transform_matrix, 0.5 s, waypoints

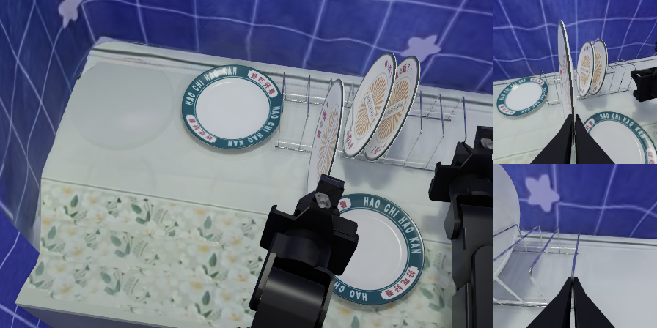R 569 -249 86, 93 -2 -37, 0 -100 6, 2. L 405 -32 205, 93 -16 -34, -20 -98 -6, 3. Camera 110 19 811, 47 7 -88, 15 -99 0
right matrix: 0.370 0.001 0.929 0.569 0.060 -0.998 -0.022 -0.249 0.927 0.064 -0.370 0.086; gripper: 0.002
left matrix: 0.317 -0.197 0.928 0.405 -0.126 -0.978 -0.165 -0.032 0.940 -0.064 -0.335 0.205; gripper: 0.003

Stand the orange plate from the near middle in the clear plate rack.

right matrix: 0.379 0.001 0.925 0.568 0.057 -0.998 -0.022 -0.250 0.924 0.061 -0.378 0.084; gripper: 0.000
left matrix: 0.355 -0.209 0.911 0.504 -0.086 -0.978 -0.191 -0.050 0.931 -0.011 -0.365 0.151; gripper: 0.000
